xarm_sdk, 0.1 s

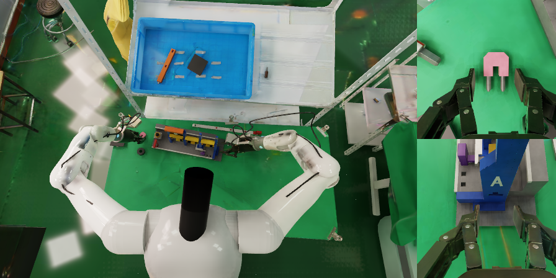R 396 -129 62, 13 63 -76, 98 -20 0, 42. L 475 328 15, 27 -21 -94, -59 -81 1, 49. Camera 40 -42 1347, 30 -1 -95, -1 -100 1
right.set_servo_cartesian([395.8, -129.2, 61.9, -179.9, -40.2, 78.2])
right.set_gripper_position(376)
left.set_servo_cartesian([475.1, 327.7, 15.0, 179.2, -20.0, -36.0])
left.set_gripper_position(439)

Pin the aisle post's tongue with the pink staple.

right.set_gripper_position(378)
left.set_servo_cartesian([475.1, 327.5, 15.1, 179.1, -20.0, -36.0])
left.set_gripper_position(412)
